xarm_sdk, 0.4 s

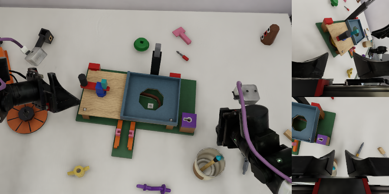R 272 -229 108, 74 8 -67, 7 -100 -4, 38. L 361 206 103, 46 -78 -44, -48 -63 61, 91. Camera -12 22 863, 44 -4 -90, -1 -100 4
right.set_servo_cartesian([272.3, -229.1, 107.9, -176.7, -48.0, 1.8])
right.set_gripper_position(359)
left.set_servo_cartesian([361.0, 206.3, 103.1, 125.5, -41.1, 5.3])
left.set_gripper_position(847)

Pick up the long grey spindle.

right.set_servo_cartesian([249.0, -285.2, 74.4, -179.4, -49.9, -14.1])
right.set_gripper_position(373)
left.set_servo_cartesian([361.0, 206.2, 103.3, 125.5, -41.1, 5.2])
left.set_gripper_position(850)
